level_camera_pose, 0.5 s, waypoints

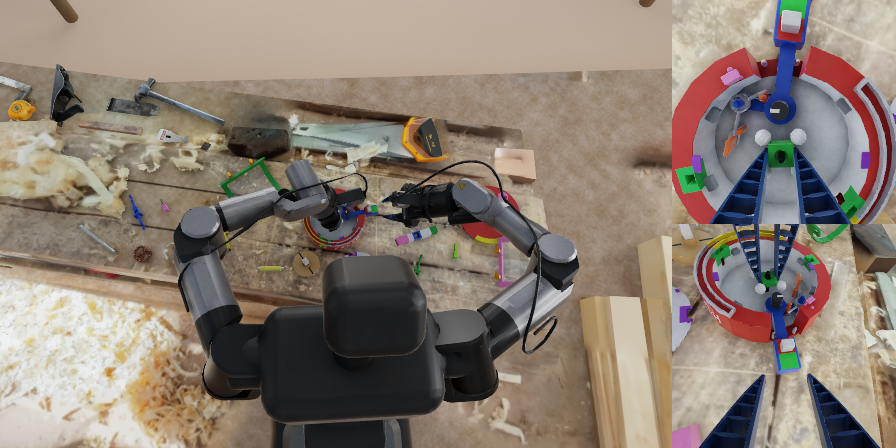R 157 1219 435, -72 68 11, -2 -17 98, 40. L -1 1232 410, 24 97 8, 34 0 -94, 22. Camera 1271, 1 95 30, 100 -1 0
R539805359428568511498483598040 L500808353524597508534500406022

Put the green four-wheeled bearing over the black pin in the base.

L500810353524597509534500406000
